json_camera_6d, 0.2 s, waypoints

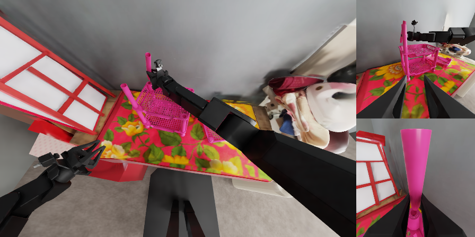R -150 -246 527, -71 -64 31, 71 -60 37, 21. L -310 106 392, 61 -65 45, 79 53 -31, 36. Base. Camera 671, 0 -51 -86
{"right": {"position": [-0.150, -0.246, 0.527], "rotation": [0.050, -0.477, -0.877, 0.707, -0.603, 0.369], "gripper": 0.021}, "left": {"position": [-0.310, 0.106, 0.392], "rotation": [0.035, -0.544, -0.838, 0.792, 0.526, -0.309], "gripper": 0.036}, "base": [0.000, 0.000, 0.000]}

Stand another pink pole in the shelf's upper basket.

{"right": {"position": [-0.149, -0.248, 0.530], "rotation": [0.054, -0.470, -0.881, 0.712, -0.601, 0.365], "gripper": 0.000}, "left": {"position": [-0.310, 0.106, 0.392], "rotation": [0.034, -0.544, -0.838, 0.792, 0.526, -0.309], "gripper": 0.036}, "base": [0.000, 0.000, 0.000]}
